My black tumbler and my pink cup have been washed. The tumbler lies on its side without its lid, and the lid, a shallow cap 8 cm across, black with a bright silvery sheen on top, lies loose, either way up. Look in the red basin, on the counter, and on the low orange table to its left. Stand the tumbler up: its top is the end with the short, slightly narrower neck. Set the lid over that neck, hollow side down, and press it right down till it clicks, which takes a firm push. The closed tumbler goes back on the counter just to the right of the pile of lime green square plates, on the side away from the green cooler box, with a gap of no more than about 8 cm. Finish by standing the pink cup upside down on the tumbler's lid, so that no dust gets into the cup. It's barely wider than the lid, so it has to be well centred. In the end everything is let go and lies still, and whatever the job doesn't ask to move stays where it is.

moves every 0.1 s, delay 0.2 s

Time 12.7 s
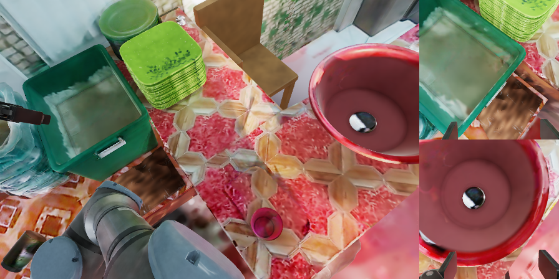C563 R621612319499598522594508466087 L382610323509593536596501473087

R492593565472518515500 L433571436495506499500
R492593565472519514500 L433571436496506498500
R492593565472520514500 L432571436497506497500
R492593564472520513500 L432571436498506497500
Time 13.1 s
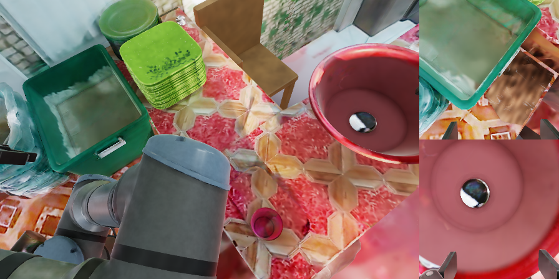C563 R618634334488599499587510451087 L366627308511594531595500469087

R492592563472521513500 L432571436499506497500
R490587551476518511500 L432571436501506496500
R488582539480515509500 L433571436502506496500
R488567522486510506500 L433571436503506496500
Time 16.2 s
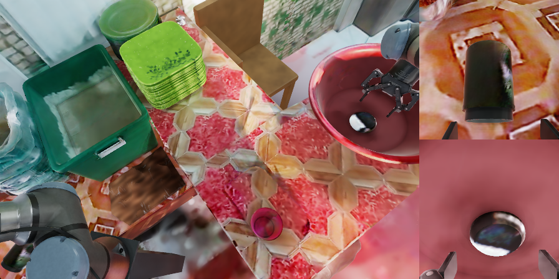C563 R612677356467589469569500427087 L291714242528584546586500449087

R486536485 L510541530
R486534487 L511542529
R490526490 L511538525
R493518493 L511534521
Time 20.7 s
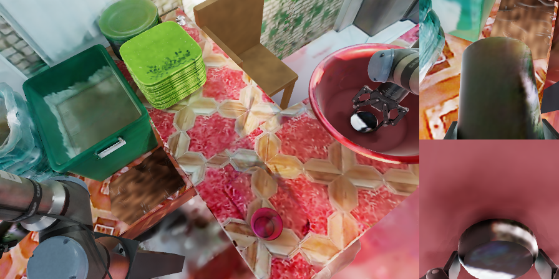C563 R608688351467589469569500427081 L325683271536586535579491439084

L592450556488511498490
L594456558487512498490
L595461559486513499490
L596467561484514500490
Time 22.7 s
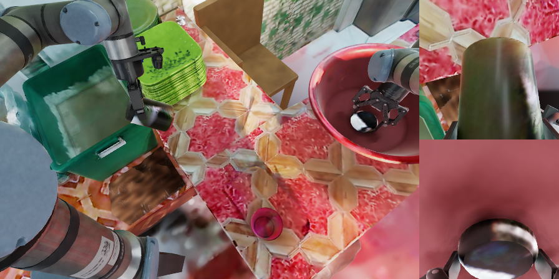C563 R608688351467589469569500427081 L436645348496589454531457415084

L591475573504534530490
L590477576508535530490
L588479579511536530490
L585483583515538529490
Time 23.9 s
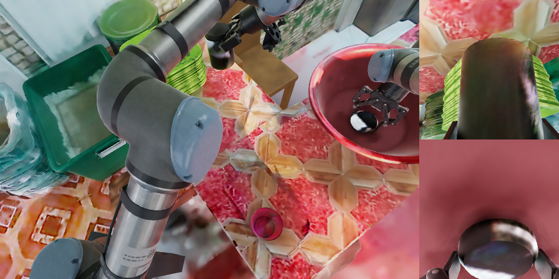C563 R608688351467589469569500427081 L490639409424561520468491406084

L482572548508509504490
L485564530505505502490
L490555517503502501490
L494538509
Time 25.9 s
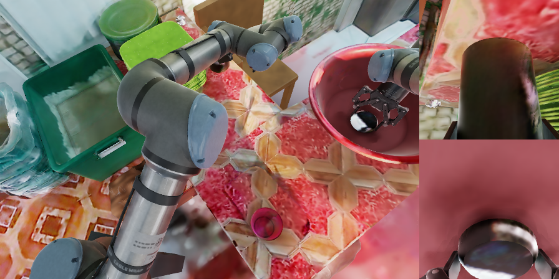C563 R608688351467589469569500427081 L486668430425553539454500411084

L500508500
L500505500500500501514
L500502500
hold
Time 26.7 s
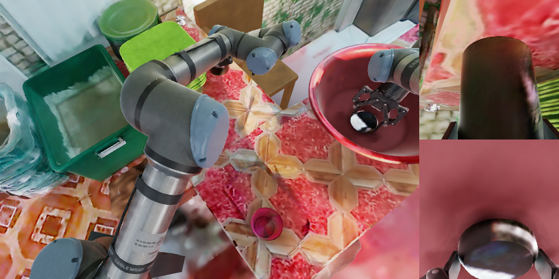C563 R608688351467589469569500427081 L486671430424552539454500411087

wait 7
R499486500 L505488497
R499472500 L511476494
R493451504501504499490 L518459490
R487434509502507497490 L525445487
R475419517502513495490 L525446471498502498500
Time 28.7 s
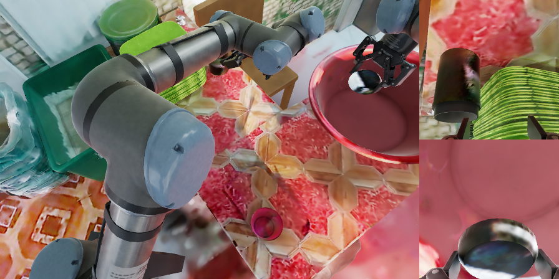C563 R591645363470594482544497410081 L497653401436566539445495417057

R407462560505529496490 L506501380483517483493
R402479563505529499490 L506501380483518483500
R399490565505529501490 L507501380483519483500
R397495566505528503490 L507501380483520484500
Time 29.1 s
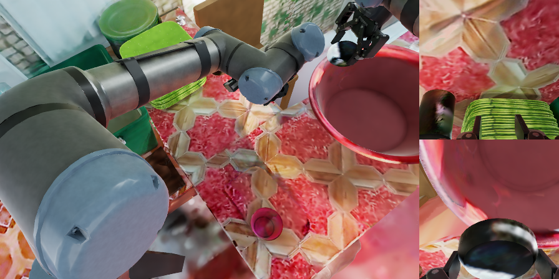C563 R572630375473596493521499402081 L499653373451579536433492426039

R396498567504528504490 L507501380484520484500
R396501567504528505490 L507501380484521484500
R396503567504528506490 L506501380484522483500
R396509566503528507490 L506501380484522483500
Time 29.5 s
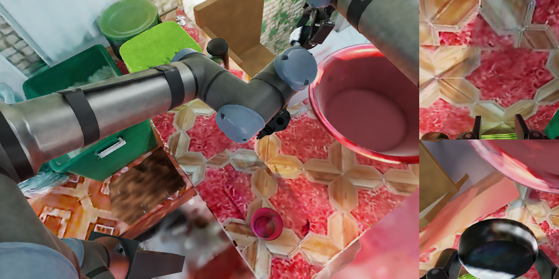C563 R547628391471596504497503400081 L501653344468590530421493439039

R397514566503528508490 L506501380484523483500
R399524564503528509490 L506501380485523483500
R401533563502528511490 L506501381485524483500
R407544559502527512490 L506501381486524483500
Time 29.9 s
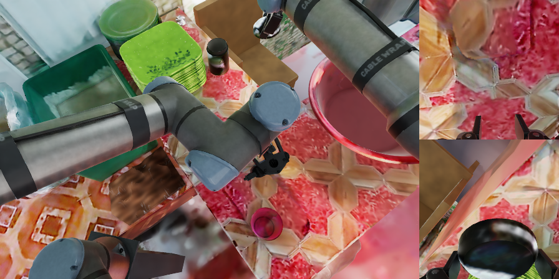C563 R523629407468594514473505404081 L503653315486597522411498455039

R412553555501526513490 L506501382486524483500
R426558546501522511490 L507510396488522485500
R439560538501519510490 L507519410489519487500
R458556525501513507490 L507526437493513491500
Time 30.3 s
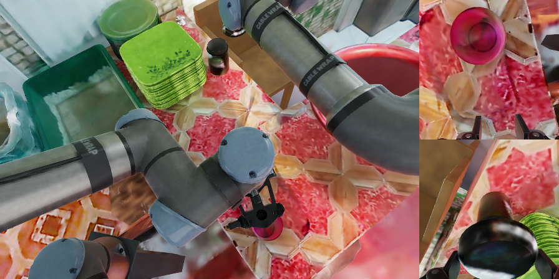C563 R500638422464590523452503412081 L505653287504599511404507473039

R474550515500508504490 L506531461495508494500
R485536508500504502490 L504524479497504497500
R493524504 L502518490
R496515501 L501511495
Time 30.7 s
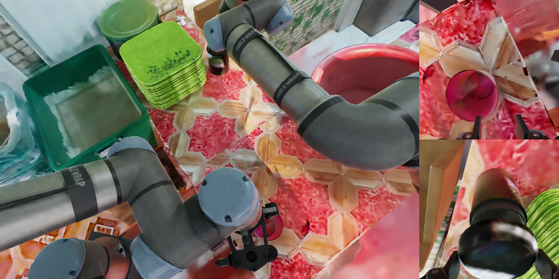C563 R489651429461588529441500419081 L506658270514599503402514485039

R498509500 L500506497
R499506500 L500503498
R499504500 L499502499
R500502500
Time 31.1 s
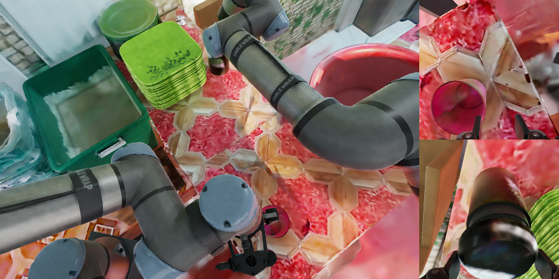C563 R488655430461587529440500420081 L507661268515599502402515486039

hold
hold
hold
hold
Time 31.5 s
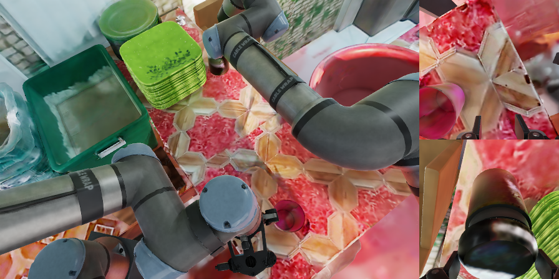C563 R487656430461588529440500420081 L507662268515599502402515486039

R498502499 L514501505
R496505499 L528503510
R496508499 L543508515
R497511499 L553514518
R498514499 L547526515
R499515500 L538536512
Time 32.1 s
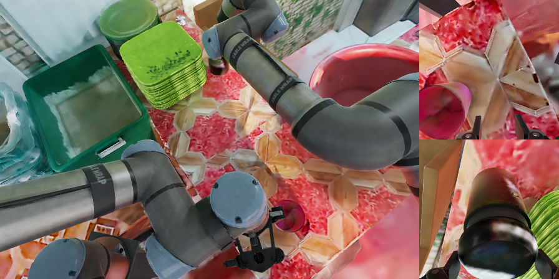C563 R487657430461588529440500420081 L512663270514599502402514485039

R499515500 L526541508
R500515500 L517542505
R500515500 L510531503
R500515500 L505521501
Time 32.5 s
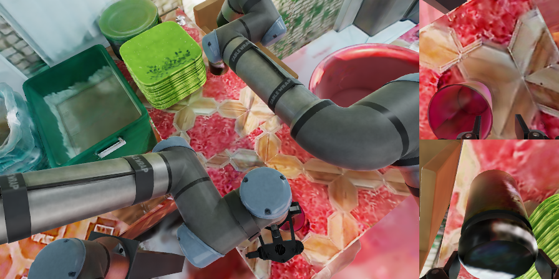C563 R486660430461588529440500420081 L522670273514599502402514485039

R500512500 L503512500501501500460
R500509499 L501506500501501500460
R500508499 L501503500501501500460
R501507499
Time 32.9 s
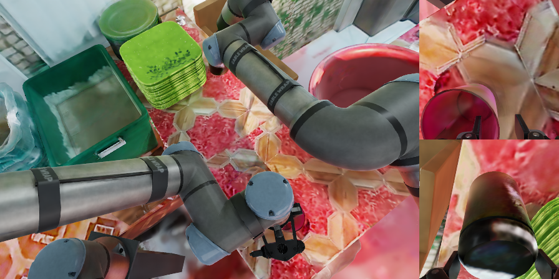C563 R486662430461587529440500420081 L523676273515599502402515486039

R500504499 L500500500500500500468
R500504499 L500499500500500500482
R500503499 L500499500500500500494
R501503499 L500499500500500500494
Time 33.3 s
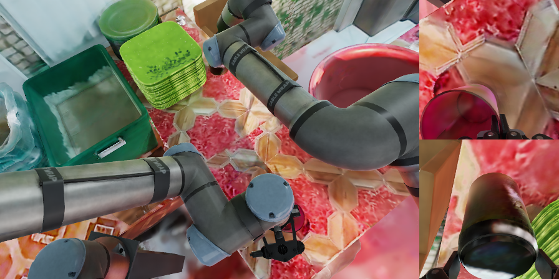C563 R486663430461587529440500420081 L524677273515599502402515486005

R501503499 L500499500500500500494
R501503499
R501503499
R501503499
R501503499
R501503499
R501503499
R501503499
R501503499
R500496499
R501489499
R501489499
R500490500
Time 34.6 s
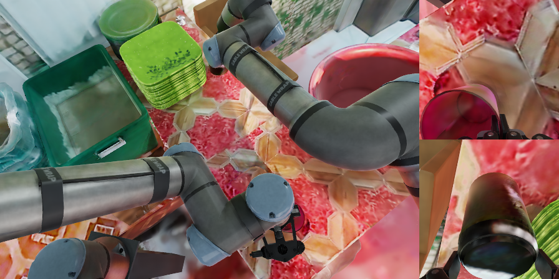C563 R486663430461587529440500420081 L524677273515599502402515486005

R500490501
R500491501
R500492501
R500493501
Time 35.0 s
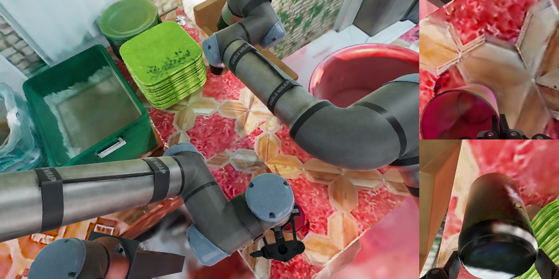C563 R487663429462588528440500420081 L524677273515599502402515486005

R500494501
R500495500
R500497500
hold
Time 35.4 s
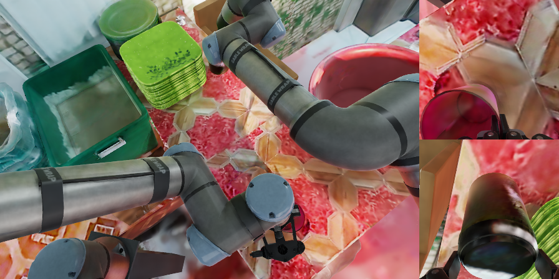C563 R487661429461588529440500420081 L524677273515599502402515486005

hold
R500502500
R500503500
R500503500
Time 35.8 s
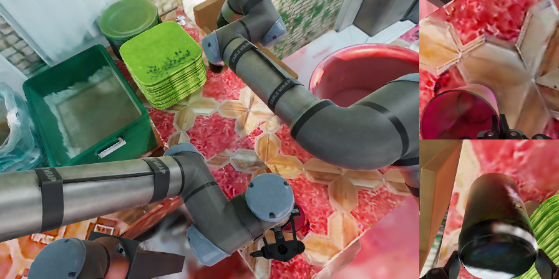C563 R486660430461588529440500420081 L524677273515599502402515486005

R500502500
R500502500
R500502500
R500502500
R500507500
R500510500
R500509500
R500507500
R500505500500500501514
R500502500500500501506
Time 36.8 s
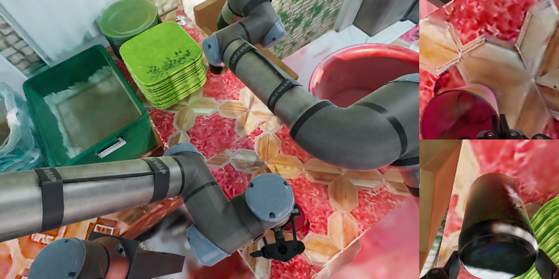C563 R486662430461588529440500420081 L524677273515599502402515486005

R500501500500500500506
R501501500500500500506
R501500500500500500505
hold
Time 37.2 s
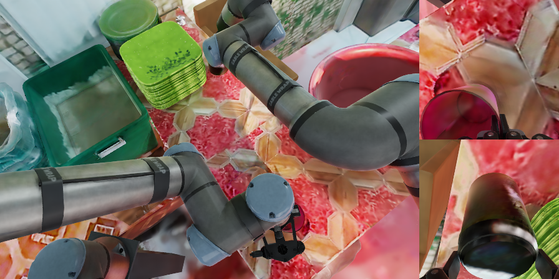C563 R486663429461587529440500420084 L524677273515599502402515486005

hold
hold
hold
hold
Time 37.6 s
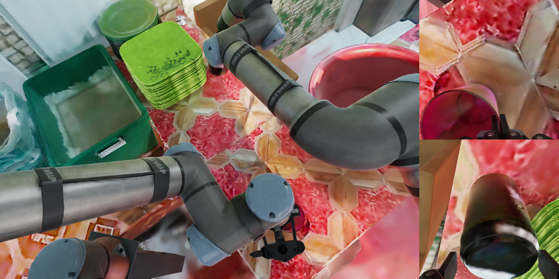C563 R486663429461587529440500420087 L524677273515599502402515486005

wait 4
R502487499
R504474497
R507460491 L500486500
R511449485499499500500 L499472500
R520440467500499503500 L485457503494499502494
R529436450501499505500 L472445507489499504494
R539437433505503513500 L447446513480498507494
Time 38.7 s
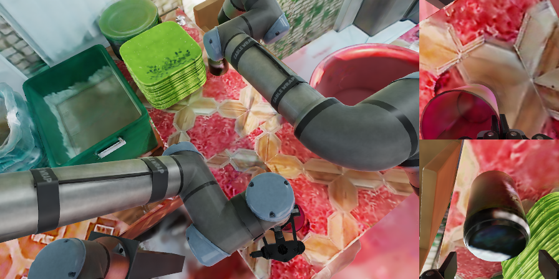C563 R488655428461587529441500420087 L523674273514599502402514486005

R547440422509506519500 L426449518472497509494
R553450411512511527500 L409453521466496508494
R556459404515516534500 L400456523462495507494
R554470397515520539500 L396458523459493503494
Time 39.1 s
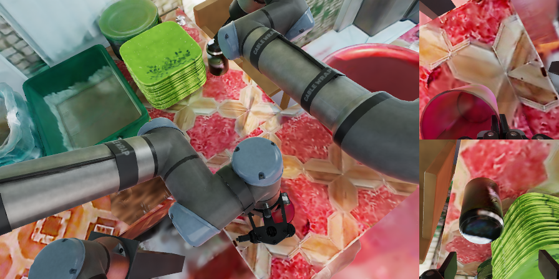C563 R496640414454583532439497420087 L512663276509599488402507484005

R550477391515524542500 L394458523458491500494
R542484385513525543500 L397457528457487494494
R535488380511526543500 L400455533456483490494
R523490374509527543500 L417453550456478484494
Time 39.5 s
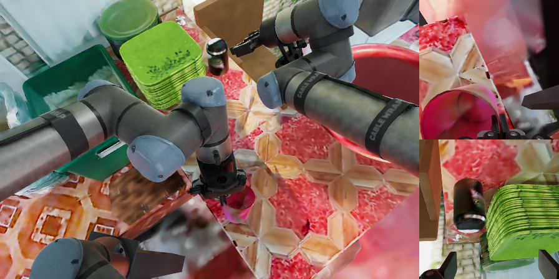C563 R508632392439562549430487430087 L487653282505590457402495478005

R514492371508527544500 L433452566457474479494
R499492373506527547500 L458453583460470475494
R487491378505526550500 L476454597463467473494
R471490400502523554500 L491456607468465473494
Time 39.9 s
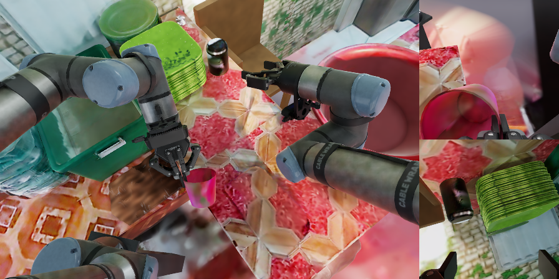C563 R513630365435535567424468444087 L466643293523567430407494465005

R459490421500520557500 L499458613471462473494
R447489454498514559500 L504460616475460473494
R438489481497510560500 L506461617478458473494
R437489508497505553500 L506465609481459476494
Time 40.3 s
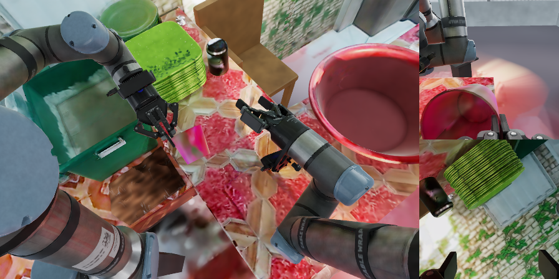C563 R507627341441506581434439457087 L463632316556537425420501440005

R438489527497502545500 L505468600484461478494
R450491533498501531500 L504475582487468483494
R461492535499500519500 L503480566490474486494
R474494526499500510500 L501487544494482491494
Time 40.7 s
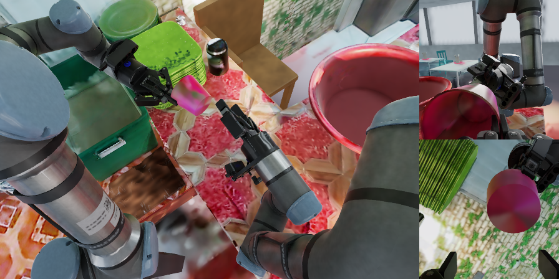C563 R492624340449483584465415462087 L465623342583511445444503417005

R485497518500500505500 L500492528496489495494
R492499511 L500496515498494497494
R496501506 L499498508499497499494
R498502503 L499499504
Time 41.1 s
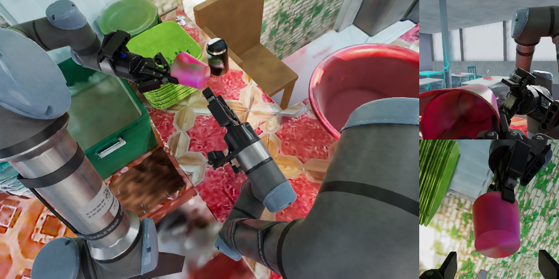C563 R484622347452477585476411462087 L465619354591500460460501409005

R499502502 L499500503
R500502501
hold
hold
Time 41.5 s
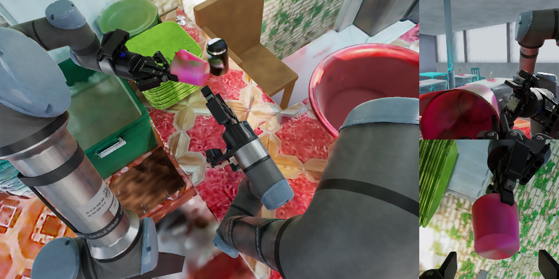C563 R484622348452477585476411462087 L465619356592499461461501408005

hold
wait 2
R494496509500500500494
R488493518500500500494
R482490528500500500494
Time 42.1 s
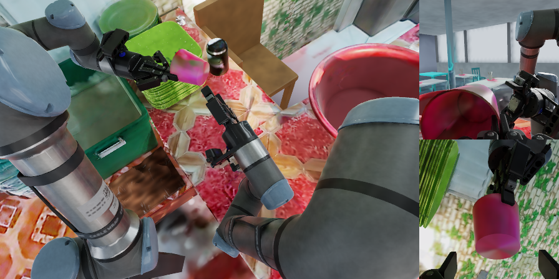C563 R484622348452477585476411462087 L465619356592499461462501408005

R479489535
R479489535
R481490533
R486493524
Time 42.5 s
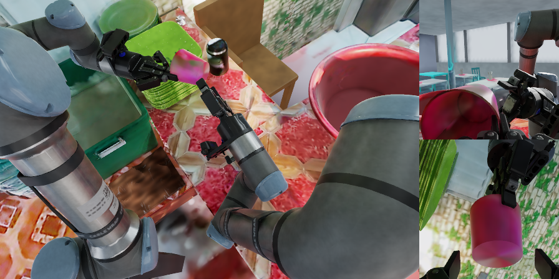C563 R480620354452477585476411462081 L465619356592499461461501408005

R491495516
R495497509
R497498504
R499499502500500500460
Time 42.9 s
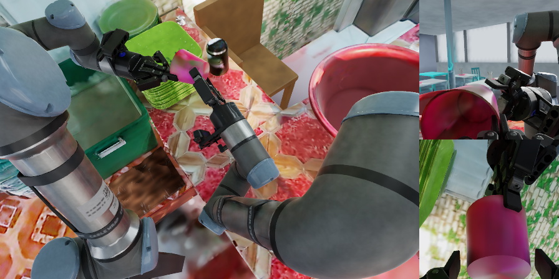C563 R477618360452477585476411462081 L465619356592499461461501408005

R500500500500500500460
R501500499500500500460
R501501498
R501501498500500500460
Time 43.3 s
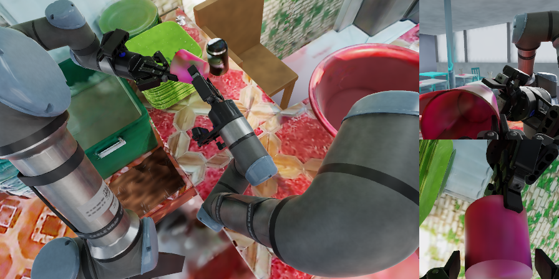C563 R476618361452477585476411462075 L465619356592499461461501408005

R501501498500500500460
R501501498500500500460
R500500499
hold
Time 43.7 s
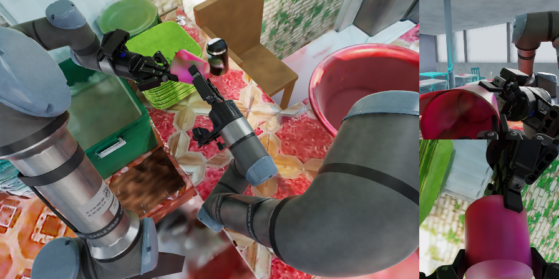C563 R476618361452477585476411462070 L465619356592499461461501408005

hold
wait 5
L500499500500500500524
L500499500500500500524
L500499500500500500524
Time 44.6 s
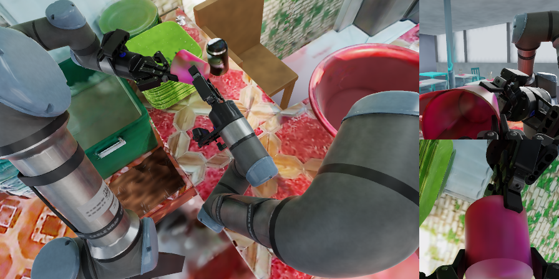C563 R476618361452477585476411462070 L465619356592499461461501408005

L500499500500500500524
L500500500500500500520
L500500500500500500505
hold
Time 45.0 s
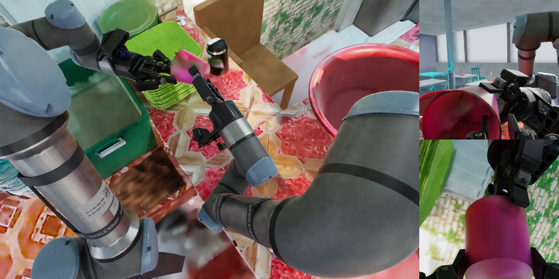C563 R476618361452477585476411462070 L465619356592499461461501408027

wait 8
L489501506
L478501512
R510499498499500498490 L460495515500500500540
R520498496498501496490 L446489517500500500540
R522492515494502485490 L440478511500500500540
